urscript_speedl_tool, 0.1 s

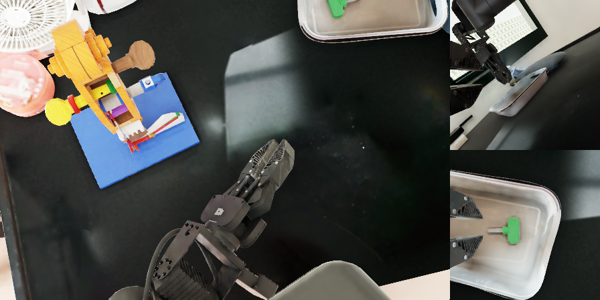R 250 822 465, 2 100 0, -29 1 96, 23. L 83 750 136, 55 23 80, -58 79 17, 20. Camera 928, 0 98 18, 100 0 0

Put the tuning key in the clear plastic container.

halt
